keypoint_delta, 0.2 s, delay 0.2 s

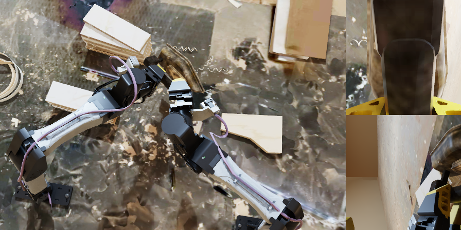R 22 901 313, -6 30 95, 8 95 -29, 77. L -40 1020 410, 59 52 63, 38 -86 35, 26. Camera 1235, 0 97 26, 100 0 0

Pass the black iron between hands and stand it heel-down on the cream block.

R492498505509491498495485508 L507489496493509496519465511
